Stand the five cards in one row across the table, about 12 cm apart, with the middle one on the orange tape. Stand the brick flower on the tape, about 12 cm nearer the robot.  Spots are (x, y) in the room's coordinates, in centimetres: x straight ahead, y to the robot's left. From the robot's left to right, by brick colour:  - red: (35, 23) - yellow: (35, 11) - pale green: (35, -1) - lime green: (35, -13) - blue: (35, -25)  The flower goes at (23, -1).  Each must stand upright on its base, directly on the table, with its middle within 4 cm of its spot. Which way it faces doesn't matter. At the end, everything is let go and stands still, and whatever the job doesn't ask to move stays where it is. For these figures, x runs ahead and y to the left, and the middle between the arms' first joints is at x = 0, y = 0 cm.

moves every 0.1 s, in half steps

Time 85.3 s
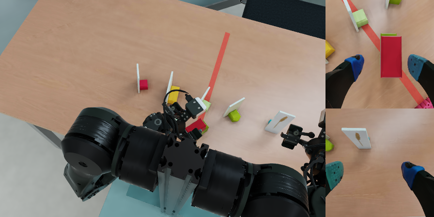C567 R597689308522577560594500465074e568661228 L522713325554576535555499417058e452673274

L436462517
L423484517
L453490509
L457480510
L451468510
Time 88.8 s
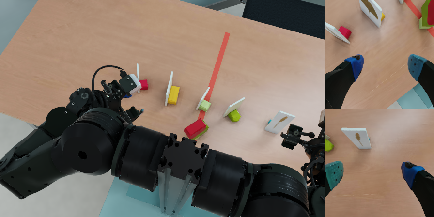C567 R597689308522577560594500465074e568661228 L480700335554576536555500417058e424651272

hold
hold
hold
hold
hold
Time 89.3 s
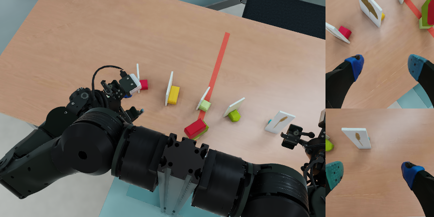C567 R597689308522577560594500465074e568661228 L480700335554576536555500417058e424651272

done
